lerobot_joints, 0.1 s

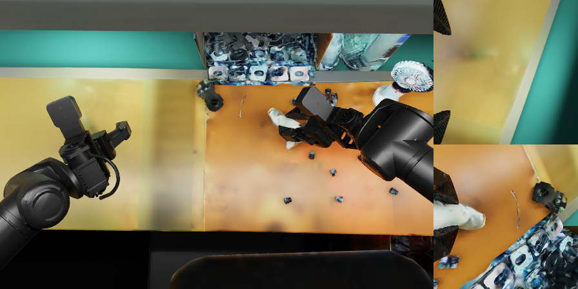R joints -26 -42 61 -89 -28 33 16, 404 -135 46, 28 45 -85, 85 -53 0, 30. L joints 11 54 -26 -114 87 15 59, 357 329 114, 48 21 -85, 39 -92 0, 95. Camera 165 42 988, 19 0 -98, 1 -100 0
{"right_j1.pos": -26.4, "right_j2.pos": -42.2, "right_j3.pos": 60.7, "right_j4.pos": -89.0, "right_j5.pos": -28.4, "right_j6.pos": 33.0, "right_j7.pos": 16.1, "right_grip.pos": 32, "left_j1.pos": 11.0, "left_j2.pos": 53.6, "left_j3.pos": -25.6, "left_j4.pos": -114.3, "left_j5.pos": 86.9, "left_j6.pos": 15.1, "left_j7.pos": 59.0, "left_grip.pos": 100}

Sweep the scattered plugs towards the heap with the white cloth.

{"right_j1.pos": -21.5, "right_j2.pos": -48.1, "right_j3.pos": 63.3, "right_j4.pos": -98.1, "right_j5.pos": -26.2, "right_j6.pos": 31.2, "right_j7.pos": 15.0, "right_grip.pos": 0, "left_j1.pos": 11.0, "left_j2.pos": 53.6, "left_j3.pos": -25.6, "left_j4.pos": -114.3, "left_j5.pos": 86.9, "left_j6.pos": 15.1, "left_j7.pos": 59.0, "left_grip.pos": 100}
